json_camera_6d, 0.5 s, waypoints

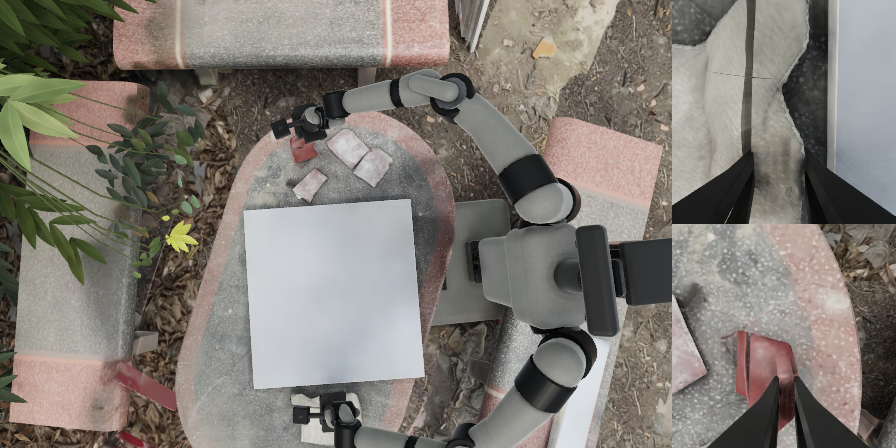R -102 -250 1318, -38 21 90, -36 -93 7, 10. L -24 499 1319, -21 5 98, -1 -100 5, 31. Camera 1390, 0 -6 -100
{"right": {"position": [-0.102, -0.250, 1.318], "rotation": [-0.853, 0.295, -0.431, -0.357, -0.931, 0.070], "gripper": 0.010}, "left": {"position": [-0.024, 0.499, 1.319], "rotation": [-0.977, -0.004, -0.213, -0.006, -0.999, 0.045], "gripper": 0.031}}

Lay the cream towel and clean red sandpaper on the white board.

{"right": {"position": [-0.098, -0.251, 1.289], "rotation": [-0.855, 0.296, -0.426, -0.348, -0.936, 0.048], "gripper": 0.000}, "left": {"position": [-0.022, 0.507, 1.301], "rotation": [-0.977, 0.002, -0.212, -0.016, -0.998, 0.066], "gripper": 0.000}}
